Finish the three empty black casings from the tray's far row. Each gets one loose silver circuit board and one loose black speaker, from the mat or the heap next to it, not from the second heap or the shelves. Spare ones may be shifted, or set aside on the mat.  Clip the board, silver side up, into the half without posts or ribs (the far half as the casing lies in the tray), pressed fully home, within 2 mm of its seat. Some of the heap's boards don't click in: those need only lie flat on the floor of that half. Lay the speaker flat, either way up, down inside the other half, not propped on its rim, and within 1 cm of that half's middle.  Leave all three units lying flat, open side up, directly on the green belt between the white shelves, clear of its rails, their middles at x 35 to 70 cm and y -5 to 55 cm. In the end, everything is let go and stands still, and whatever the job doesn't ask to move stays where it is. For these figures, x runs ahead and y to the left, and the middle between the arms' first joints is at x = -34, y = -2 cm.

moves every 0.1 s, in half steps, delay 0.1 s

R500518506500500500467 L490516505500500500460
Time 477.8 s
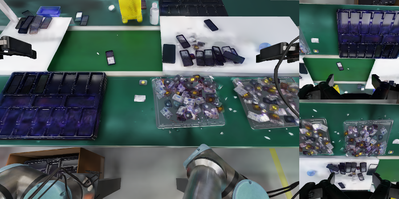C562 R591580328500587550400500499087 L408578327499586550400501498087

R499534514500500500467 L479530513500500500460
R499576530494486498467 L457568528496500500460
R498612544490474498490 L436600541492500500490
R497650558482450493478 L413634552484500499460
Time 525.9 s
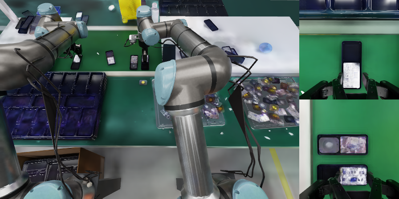C562 R493683425500600500499500600064 L378682425500600500400500499050

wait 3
R500500500500500500514 L500500500500500500469
R500498500500500500511 L500500498500500500469
R500490500500500500511 L500500500500500500469
R500482500500500500511
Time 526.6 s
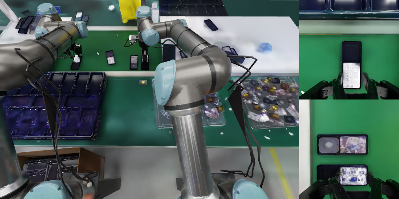C562 R493684425500600500499500600064 L378682425500600500400500499044

R500482500500500500511 L500504500500500500481
R500482502 L502508500
R500484502 L502512502
R500488502 L504516500
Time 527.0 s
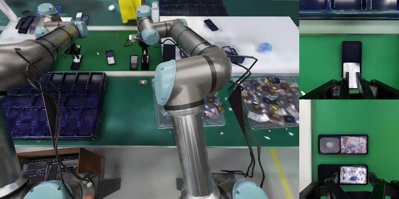C562 R493683425500600500499500600075 L378682425500600500400500499019

R500490502 L504518500
R500494502 L504520500
L504516500
L504512500
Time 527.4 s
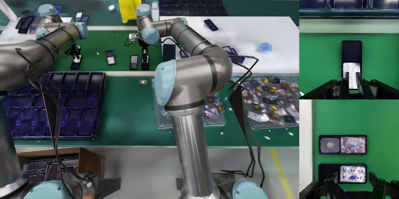C562 R493681425500600500499500600075 L378683425500600500400500499019

L504510500
L504508500
L504506500
L502504500
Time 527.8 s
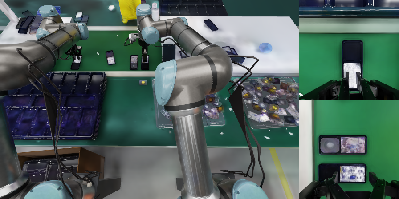C562 R493681425500600500499500600075 L378684425500600500400500499019

hold
hold
R498502500498500500460
R498502500498500500460
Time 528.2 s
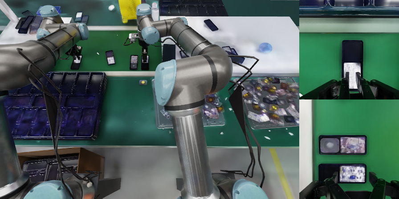C562 R493681425500600500499500600075 L378685425500600500400500499019

R498502500498500500460
R500504498
R500502498500500500460
R500502498500500500469
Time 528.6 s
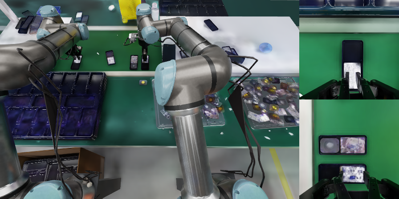C562 R493681425500600500499500600051 L378685425500600500400500499019

R500500500500500500483
R500500500500500500484
R500504500500500500491
R502508500
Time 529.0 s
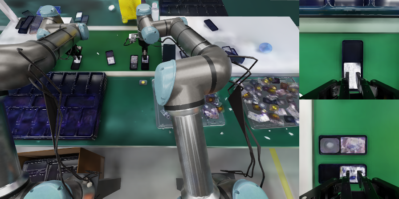C562 R493681425500600500499500600020 L378685425500600500400500499019

R502512498
R502516498
R502516498
R502516498
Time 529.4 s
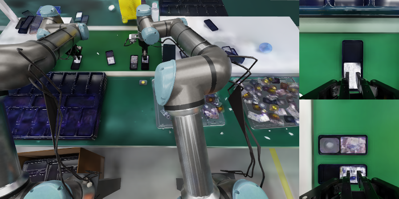C562 R493682425500600500499500600019 L378685425500600500400500499019

R502512498
R502508500
R502506500
R502504500
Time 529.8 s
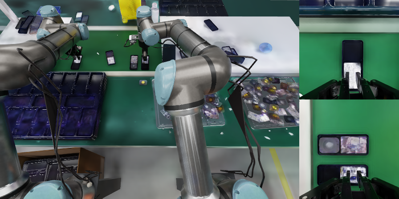C562 R493684425500600500499500600019 L378685425500600500400500499019

R502504500
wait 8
R502482500500500500530 L500480498500500500530
R502460500500500500530 L500458498500500500530
R509416482500496500530 L525418489500488500530
R514372465502494498530 L545378482500478500530
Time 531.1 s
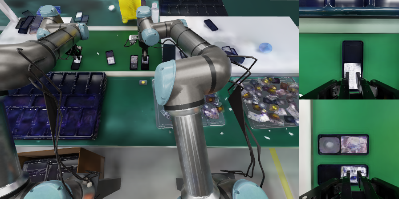C562 R493683424500600499499501600025 L379684425500600499400500499025

R532378414504490498519 L598386463502462500518
R549404362506488496505 L641412441500448500500
R565438323506484496500 L678444425500436500500
R576462298508482494500 L700466416500426500500
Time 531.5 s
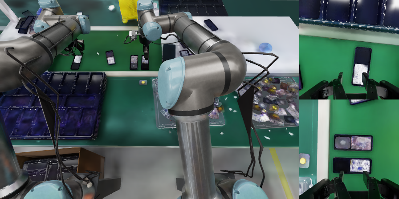C562 R496670416501600500496500600049 L389672421500600499401500485049

R593480288508480494500 L713480410502418500500
R605488285508478494500 L717486407502412500500
R621492292508478494500 L719490407502408500500
R634494298508476494500 L719492405502406500500
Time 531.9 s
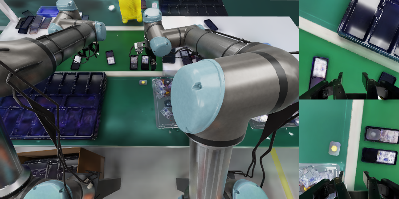C562 R507667391503600504487497599049 L414669411500600499411499454049

R648496309508476492500 L721492405502404500500
R659496318508476492500 L721494405500404500500
R667498324508478492500 L721494407500404500500
R671498328508478492500 L721494407500406500500
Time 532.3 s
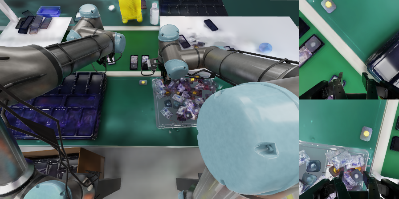C562 R524666368505600507477494597049 L441669399500600499436499423049

R673500330508480494500 L721500407502412500500
R675500332508480494500 L721508407502416500500
R664514344506482494500 L705524412502428500500
R651526355506484496500 L686538419502438500500
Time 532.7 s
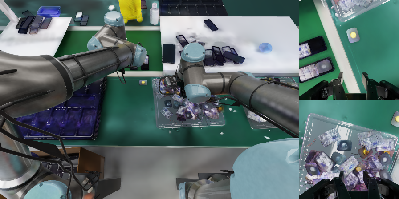C562 R545666347507599511469492595049 L468670388500600499469499405049

R620534384504488496500 L647544437500452500500
R593538410504492498500 L611546451500466500500
R561532439502494498500 L574542468500478500500
R542526460 L549532478500486500500
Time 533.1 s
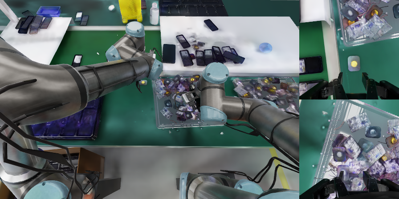C562 R561670333508599513463490593049 L487675380500600500491500400049

R525516475 L531522488500492500500
R517510485 L518514491
R510504493 L510508495
R506502496 L504504498
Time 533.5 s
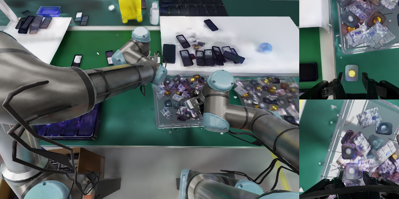C562 R565673329508599513462490592049 L492678378499600500495500400049

hold
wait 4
R500514504502500506500 L496512502
R502530506503500510500 L492526504
R502540508503500512500 L492536504
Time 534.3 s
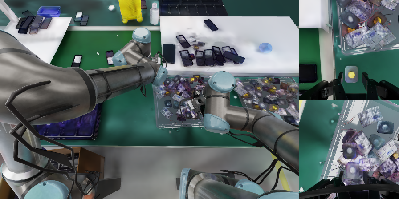C562 R565673328508599514462490592049 L492679378499600500495500400049

R502546508503500510500 L490542503
R502540506502500508500 L492538502
R502534504 L494532502
R500524502 L496522500
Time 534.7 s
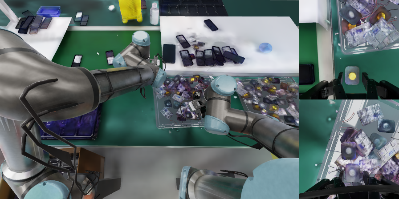C562 R566678329503599516463487592049 L491683378500600500495500400049

R500518502 L498516500
R500512502 L498510500
R500508500 L498506500
R500506500 L498504500
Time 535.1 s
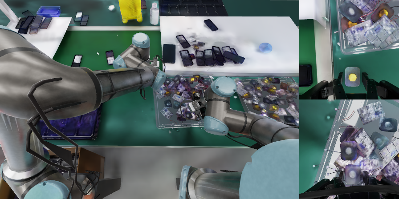C562 R566680330502599516463486592049 L491685378500600500495500400049

hold
hold
hold
hold
